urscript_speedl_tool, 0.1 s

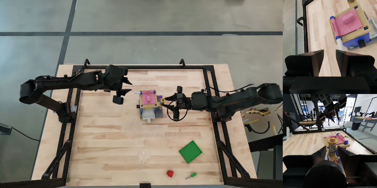R 133 858 345, -95 25 20, 20 0 98, 31. L -52 813 416, 68 69 26, -15 48 -87, 23. Camera 1027, 1 91 42, 100 -1 0

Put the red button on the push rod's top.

speedl(in_tool([0.002, -0.003, -0.025, 0.00, 0.00, 0.00]), a=5) # right
rq_move(154) # right
speedl(in_tool([0.000, 0.000, 0.000, 0.00, 0.00, 0.00]), a=5) # left
rq_move(180) # left
